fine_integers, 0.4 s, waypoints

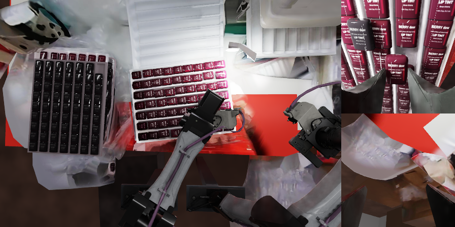R 228 -395 281, -2 1 -100, 73 -68 -2, 87. L 310 -47 148, 13 -21 -97, -99 -11 -11, 30. Camera 295 -2 939, 4 6 -100, 0 -100 -6
22843,-39497,28120,-28670,-12425,165,8678,31013,-4678,14753,22597,-20473,3642,3042

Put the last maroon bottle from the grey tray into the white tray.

22848,-39500,28117,-28686,-12435,162,8699,29806,-4664,13521,22578,-20534,3145,2438
